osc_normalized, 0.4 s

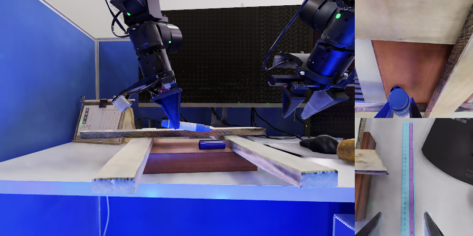R 383 -260 116, 66 7 -75, 10 -99 0, 40. L 393 -14 97, 6 -31 -95, 99 13 2, 15. Camera -24 -12 125, 100 -2 -5, -2 -100 0

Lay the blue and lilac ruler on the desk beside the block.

[0.001, -0.001, 0.000, 0.000, -0.001, 0.000, 0.06, 0.017, 0.050, -0.170, -0.027, 0.018, 0.166, 1.00]
